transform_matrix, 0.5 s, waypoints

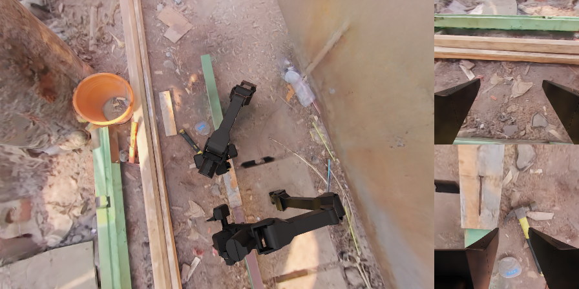R 276 40 160, 6 9 -99, 100 7 6, 40. L 355 317 280, 76 1 -64, 1 -100 -1, 86. Camera 285 110 957, -4 -17 -98, -97 25 0
right matrix: -0.070 0.996 0.056 0.276 0.994 0.065 0.088 0.040 0.084 0.062 -0.995 0.160; gripper: 0.040
left matrix: 0.644 0.011 0.765 0.355 0.000 -1.000 0.014 0.317 0.765 -0.009 -0.644 0.280; gripper: 0.086

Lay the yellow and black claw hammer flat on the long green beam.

right matrix: -0.405 0.914 -0.006 0.346 0.914 0.405 -0.014 -0.024 -0.010 -0.011 -1.000 0.103; gripper: 0.056
left matrix: 0.644 0.012 0.765 0.355 0.000 -1.000 0.015 0.317 0.765 -0.009 -0.643 0.280
